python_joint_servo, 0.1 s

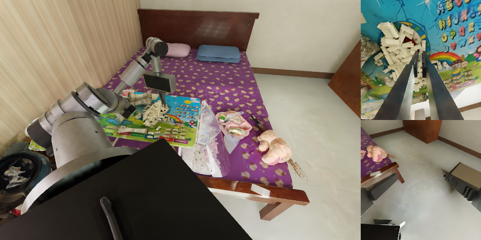R joints 79 -68 -61 -148 36 87 3, 406 -391 92, 81 2 -59, 4 -100 1, 92. L joints -114 -45 82 -99 -50 122 -27, 455 639 53, 6 -6 -100, 41 -91 8, 6. Torso joints 389. Base. Head 52 44. Camera 119 43 580, 43 58 -69, 80 -60 0
right.servo_j([1.380, -1.186, -1.071, -2.583, 0.634, 1.522, 0.049])
right.gripper.move(0.092)
left.servo_j([-1.990, -0.783, 1.439, -1.720, -0.879, 2.127, -0.478])
left.gripper.move(0.006)
torso.move(0.389)
base.move(0.000, 0.000, 0.000)
head.move(0.908, 0.767)

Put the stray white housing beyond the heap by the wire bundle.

left.servo_j([-1.895, -0.784, 1.390, -1.892, -0.953, 2.182, -0.281])
left.gripper.move(0.000)
head.move(0.906, 0.768)
